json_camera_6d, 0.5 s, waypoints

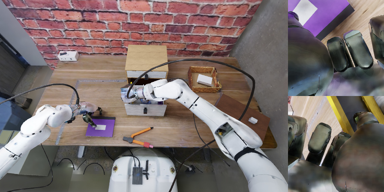R -81 -5 845, -2 14 99, 100 4 1, 15, tips 43 -148 236, 44 -170 236, 32 -140 150, 53 -143 143, 67 -149 120. L -280 142 822, 15 71 68, 9 -70 71, 74, tips -15 126 242, -15 213 239, 4 149 142, 22 154 133, 41 162 118. Camera 833, 0 -52 -85
{"right": {"position": [-0.081, -0.005, 0.845], "rotation": [0.036, -0.989, 0.143, 0.999, 0.038, 0.012], "gripper": 0.015, "thumb": [0.043, -0.148, 0.236], "index": [0.044, -0.170, 0.236], "middle": [0.032, -0.140, 0.150], "ring": [0.053, -0.143, 0.143], "little": [0.067, -0.149, 0.120]}, "left": {"position": [-0.280, 0.142, 0.822], "rotation": [-0.984, 0.047, 0.170, 0.090, -0.699, 0.710], "gripper": 0.074, "thumb": [-0.015, 0.126, 0.242], "index": [-0.015, 0.213, 0.239], "middle": [0.004, 0.149, 0.142], "ring": [0.022, 0.154, 0.133], "little": [0.041, 0.162, 0.118]}}

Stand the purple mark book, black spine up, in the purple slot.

{"right": {"position": [-0.081, -0.014, 0.829], "rotation": [0.036, -0.989, 0.142, 0.999, 0.039, 0.014], "gripper": 0.034, "thumb": [0.042, -0.140, 0.240], "index": [0.043, -0.180, 0.240], "middle": [0.032, -0.140, 0.150], "ring": [0.053, -0.143, 0.143], "little": [0.067, -0.149, 0.120]}, "left": {"position": [-0.263, 0.155, 0.856], "rotation": [-0.983, 0.049, 0.176, 0.093, -0.696, 0.712], "gripper": 0.076, "thumb": [-0.015, 0.127, 0.242], "index": [-0.015, 0.212, 0.239], "middle": [0.004, 0.149, 0.142], "ring": [0.022, 0.154, 0.133], "little": [0.041, 0.162, 0.118]}}
